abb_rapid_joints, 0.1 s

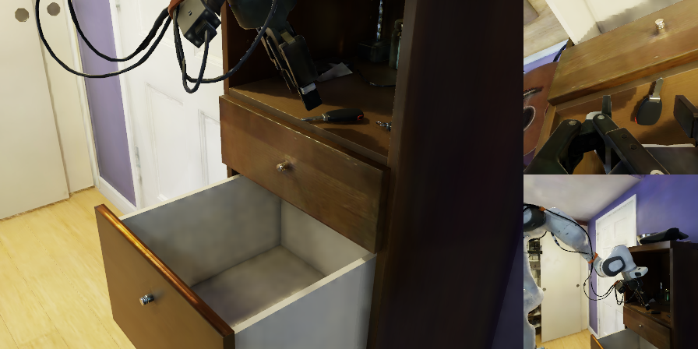R joints -25 -8 15 -139 -5 156 15, 564 -110 276, 40 -14 -90, 34 94 0, 60. Camera 124 -642 513, 51 73 -46, 82 -57 0
MoveAbsJ [-25.5,-8.0,15.1,-139.0,-4.9,155.9,15.5], vmax, fine, tool0;
g_MoveTo 60.0;

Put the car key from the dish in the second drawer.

MoveAbsJ [-26.1,-1.8,16.2,-133.2,-9.7,156.2,20.1], vmax, fine, tool0;
